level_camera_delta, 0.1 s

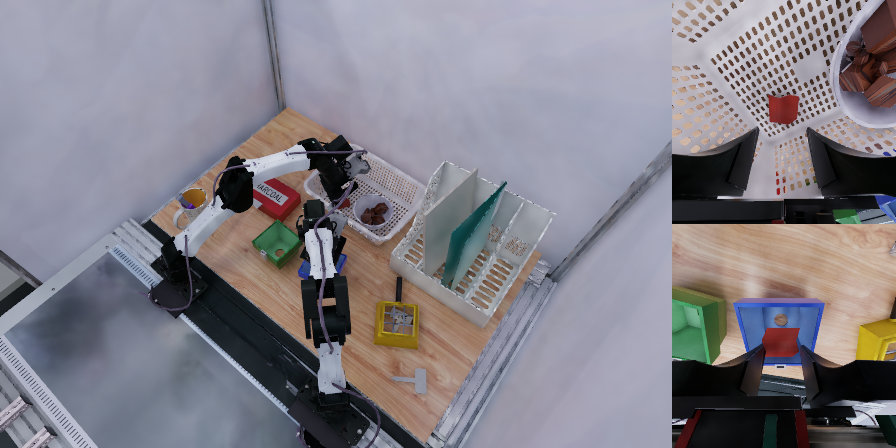R -42 1138 609, 13 95 28, 91 0 -41, 52. L 1 1176 893, 39 91 15, 36 -1 -93, 70. Camera 1235, 0 84 55, 100 0 0

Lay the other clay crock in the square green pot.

R500524506501502500459 L512511506502501496501
